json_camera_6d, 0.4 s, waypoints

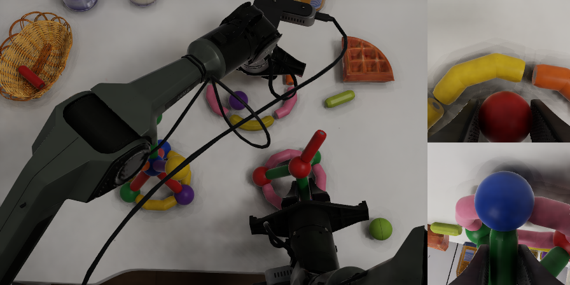R 138 73 777, 6 -50 87, -97 17 16, 17. L 76 -138 888, 12 3 99, 94 31 -12, 33. Camera 805, -1 -36 -93
{"right": {"position": [0.138, 0.073, 0.777], "rotation": [0.225, 0.852, 0.473, -0.973, 0.166, 0.164], "gripper": 0.017}, "left": {"position": [0.076, -0.138, 0.888], "rotation": [0.307, -0.952, -0.009, 0.945, 0.306, -0.120], "gripper": 0.033}}

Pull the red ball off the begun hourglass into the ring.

{"right": {"position": [0.138, 0.073, 0.777], "rotation": [0.226, 0.852, 0.473, -0.972, 0.167, 0.164], "gripper": 0.005}, "left": {"position": [0.078, -0.142, 0.887], "rotation": [0.303, -0.953, -0.026, 0.945, 0.304, -0.120], "gripper": 0.021}}
